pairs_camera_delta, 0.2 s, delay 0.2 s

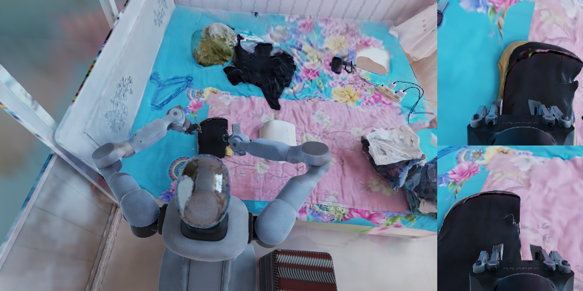R 63 -58 1418, -13 -15 98, 99 -7 12, 46. L -128 -77 1414, 29 20 94, 94 -27 -23, 46. Camera 1273, 2 -51 -86

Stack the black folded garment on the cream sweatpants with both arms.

R: position x=-5 y=-7 z=+39 rotation rx=+0.0 ry=+0.2 rz=+0.4 grip=+1 | L: position x=+10 y=+3 z=+38 rotation rx=-0.9 ry=+0.3 rz=+1.0 grip=+1
